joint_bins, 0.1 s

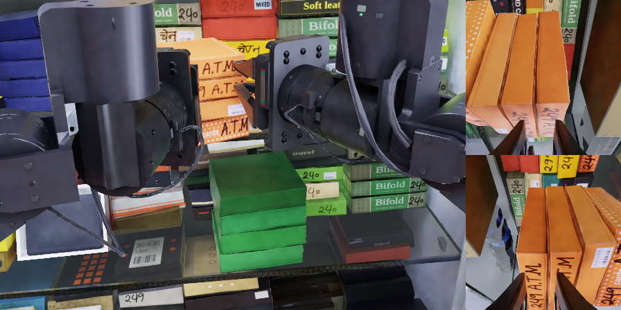R joints 49 62 92 -29 17 90, 243 -28 291, 85 53 2, 1 2 -100, 21. L joints -70 66 95 -31 -60 -92, 223 41 289, 99 -17 -1, 1 1 100, 21. Camera -273 -2 422, 92 -2 -39, -3 -100 -3

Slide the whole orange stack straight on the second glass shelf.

125 127 123 131 125 128 57 131 127 124 131 131 128 57
